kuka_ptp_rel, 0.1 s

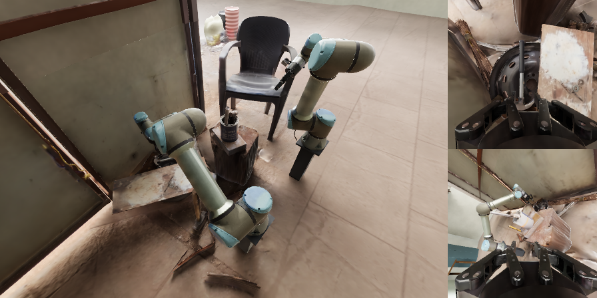R joints 32 -103 116 -50 -57 83, 325 -332 291, 13 86 -50, 43 -50 -75, 48. L joints 81 -33 67 -121 -98 -70, 771 322 -82, -8 -12 -99, -89 46 2, 48. Camera -130 691 919, 44 -50 -75, -75 -66 0

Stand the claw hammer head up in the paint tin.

R: GRIP(48.9)
L: PTP_REL {A1 0.09, A2 1.24, A3 -0.11, A4 -1.24, A5 -0.24, A6 0.46}
L: GRIP(48.1)
